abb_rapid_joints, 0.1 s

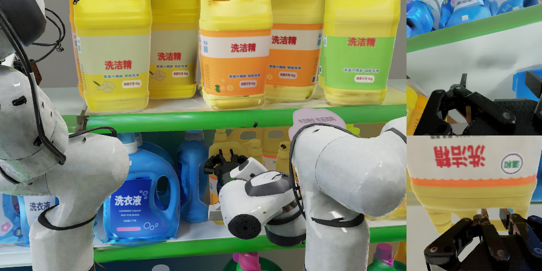R joints 110 -81 -122 -161 143 89 107, 486 -59 201, 98 11 15, -11 99 1, 25. L joints 1 -53 30 -152 15 127 20, 351 452 385, 45 0 -89, 4 100 2, 87. Camera -826 -28 638, 96 2 -28, 2 -100 0
T_ROB_R: MoveAbsJ [110.0,-81.2,-122.2,-161.2,142.9,89.4,107.0], vmax, fine, tool0;
T_ROB_R: g_MoveTo 25.2;
T_ROB_L: MoveAbsJ [1.4,-53.2,30.1,-151.6,15.1,126.9,19.8], vmax, fine, tool0;
T_ROB_L: g_MoveTo 87.3;

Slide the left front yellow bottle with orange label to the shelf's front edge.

T_ROB_R: MoveAbsJ [110.1,-81.1,-121.7,-161.3,142.2,88.4,107.0], vmax, fine, tool0;
T_ROB_R: g_MoveTo 39.2;
